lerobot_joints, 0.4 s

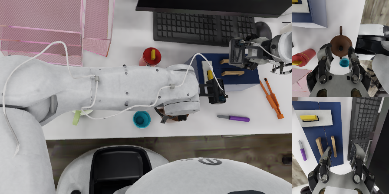R joints -138 35 117 -99 -39 -33 12, 447 -289 147, 24 32 -92, 97 -1 25, 61. L joints 17 -77 3 -100 27 2 -63, 284 -109 107, 3 -38 -93, -100 -7 0, 47. Camera 151 189 851, 20 -24 -95, -4 -97 24
{"right_j1.pos": -138.0, "right_j2.pos": 35.4, "right_j3.pos": 117.3, "right_j4.pos": -98.7, "right_j5.pos": -39.2, "right_j6.pos": -32.7, "right_j7.pos": 12.4, "right_grip.pos": 51, "left_j1.pos": 16.9, "left_j2.pos": -77.5, "left_j3.pos": 2.5, "left_j4.pos": -100.1, "left_j5.pos": 26.5, "left_j6.pos": 2.3, "left_j7.pos": -62.8, "left_grip.pos": 39}

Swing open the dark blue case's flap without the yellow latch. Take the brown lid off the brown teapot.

{"right_j1.pos": -141.1, "right_j2.pos": 37.8, "right_j3.pos": 118.4, "right_j4.pos": -95.7, "right_j5.pos": -39.1, "right_j6.pos": -32.2, "right_j7.pos": 10.9, "right_grip.pos": 50, "left_j1.pos": 17.7, "left_j2.pos": -78.3, "left_j3.pos": 3.5, "left_j4.pos": -98.6, "left_j5.pos": 27.4, "left_j6.pos": 2.2, "left_j7.pos": -62.0, "left_grip.pos": 0}
